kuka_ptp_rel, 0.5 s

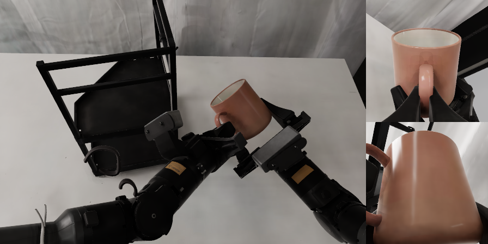R joints 18 77 -25 -26 -54 -5, 338 -123 245, 82 58 2, 53 -76 38, 82. L joints -66 89 -58 -66 -31 1, 293 -76 270, 79 -57 -22, -20 -58 79, 10. Camera -6 -10 707, 59 2 -81, 3 -100 0

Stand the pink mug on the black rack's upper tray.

R: PTP_REL {A1 -0.01, A2 1.46, A3 0.79, A4 0.38, A5 -2.53, A6 -0.92}
R: GRIP(99.8)
L: PTP_REL {A1 0.07, A2 -0.15, A3 -0.82, A4 -2.20, A5 0.67, A6 2.49}
L: GRIP(0.0)
